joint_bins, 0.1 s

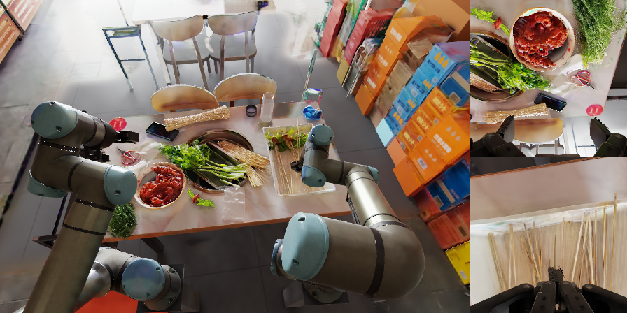R joints 73 -100 134 -132 -89 -12, 406 -286 111, 12 -1 -99, 8 100 0, 2. L joints 72 -127 111 -104 -81 -14, 376 368 427, 50 1 -87, 0 100 1, 88. Camera -142 2 1067, 56 0 -83, -4 -100 -3

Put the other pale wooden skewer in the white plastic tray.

128 133 131 120 128 127 0 128 128 128 128 128 128 255
